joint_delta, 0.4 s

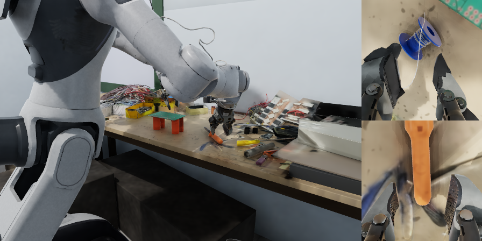R joints -59 -44 56 -85 -47 -40 55, 437 -254 44, 21 38 -90, 87 -49 0, 50. L joints 8 -69 14 -54 104 -45 36, 480 79 86, -9 -46 -88, -69 67 -28, 31. Camera -342 -875 381, 65 71 -28, 74 -68 0

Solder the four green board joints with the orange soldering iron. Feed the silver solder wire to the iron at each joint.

R532496464516508509495498 L500500500500500500500499
